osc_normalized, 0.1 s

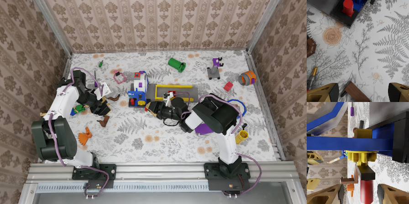R 304 49 58, 37 90 -24, 1 -26 -97, 34. L 285 251 126, 14 -50 -85, -87 -48 14, 50. Camera -158 1 948, 49 3 -87, 0 -100 -3

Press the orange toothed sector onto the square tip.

[0.000, 0.000, 0.000, 0.000, 0.000, 0.000, 0.24, -0.041, 0.037, -0.002, 0.067, 0.055, 0.066, -0.09]
